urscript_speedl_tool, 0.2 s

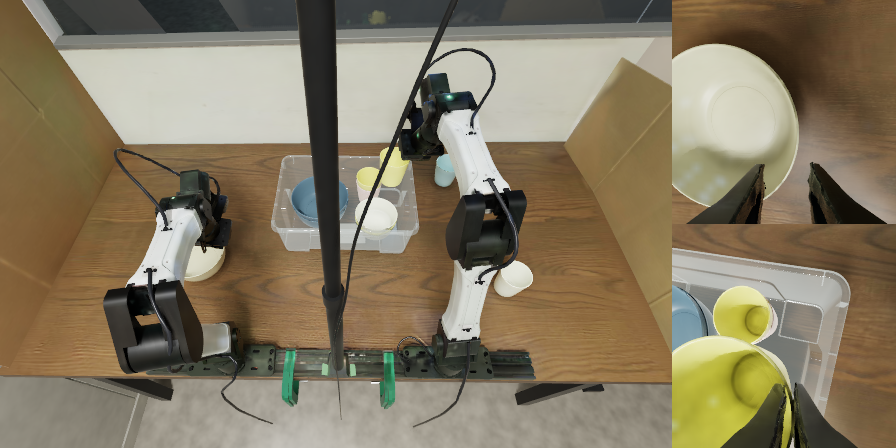R 171 636 642, -20 89 40, 98 15 16, 6. L -323 738 462, -16 93 33, 98 18 -3, 27. Camera 882, -2 83 56, 100 2 0

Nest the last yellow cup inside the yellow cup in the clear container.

speedl(in_tool([0.002, 0.000, 0.003, 0.01, -0.01, 0.02]), a=5) # right
rq_move(255) # right
speedl(in_tool([-0.002, 0.002, 0.003, 0.01, -0.02, 0.00]), a=5) # left
rq_move(180) # left
